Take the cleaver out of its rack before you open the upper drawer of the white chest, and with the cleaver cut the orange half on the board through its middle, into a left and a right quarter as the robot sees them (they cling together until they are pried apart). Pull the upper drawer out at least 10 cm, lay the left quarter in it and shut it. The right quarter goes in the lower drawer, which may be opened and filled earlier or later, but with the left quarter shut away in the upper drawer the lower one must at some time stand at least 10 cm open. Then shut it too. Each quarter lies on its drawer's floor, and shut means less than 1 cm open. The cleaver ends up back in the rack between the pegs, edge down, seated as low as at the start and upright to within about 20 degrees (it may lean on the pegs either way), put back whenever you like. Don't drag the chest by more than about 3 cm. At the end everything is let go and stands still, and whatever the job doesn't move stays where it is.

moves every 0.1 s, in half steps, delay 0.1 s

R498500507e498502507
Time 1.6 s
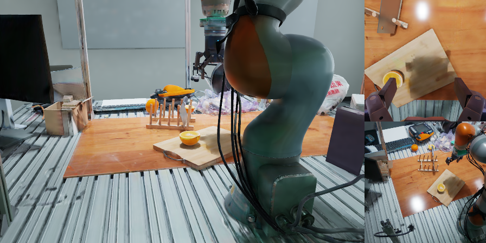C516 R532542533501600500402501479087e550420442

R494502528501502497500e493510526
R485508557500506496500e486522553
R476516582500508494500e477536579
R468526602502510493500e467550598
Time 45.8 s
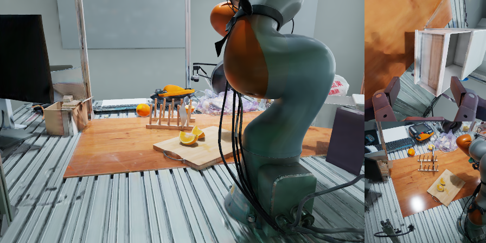C516 R602552514561573470429568519079e553428459

R377558504490458536500e470486473
R361560500489454538500e467484470
R345558493489450538500e466484466
R339558487492446540500e465484464
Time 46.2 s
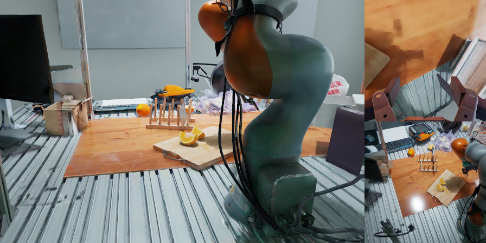C516 R578564514548585480412548492079e548426455

R331552479492444541500e468482461
R336544473495446538500e472484459
R343536470498448535500e474484459
R352528465499450532500e478486459
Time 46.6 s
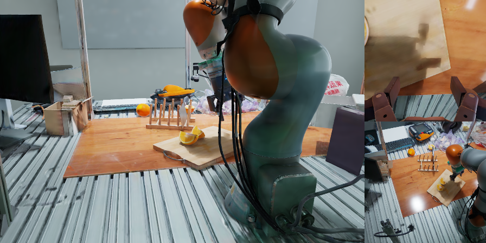C516 R539576509524597491415516450079e542422446

R364522464503456529500e483486461
R381516464504460526500e486488464
R402510467504466522500e490490468
R424506474505474518500e492492473
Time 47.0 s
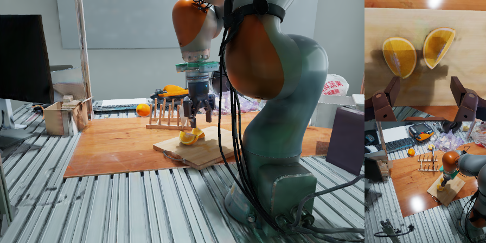C516 R514580503505600498431502427079e539420440

R445504480504480511500e495494481
R470502488504488505500e498496488
R487500494e500498494
hold
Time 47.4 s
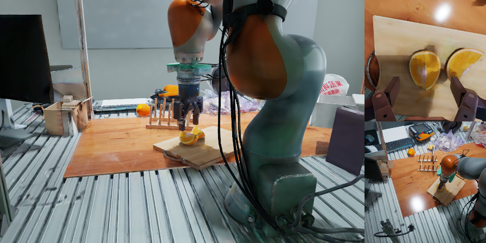C516 R506581500500600500439500421079e538419437

hold
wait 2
R501512502
R501524502
R503532497
